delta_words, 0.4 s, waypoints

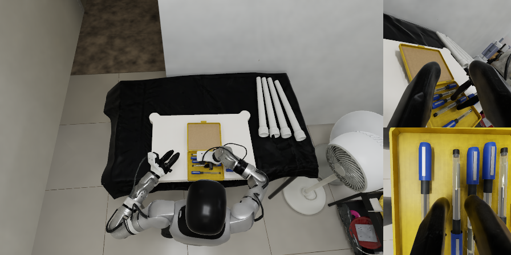R 89 1077 387, -43 90 2, -3 -4 100, 14. L -55 946 387, 63 1 77, 64 -57 -52, 28. Camera 1155, 2 88 48, 100 -2 0

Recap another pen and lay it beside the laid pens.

R right 2 down 22 away 1 cw 1 close 1 L right 0 tipaway 0 open 1
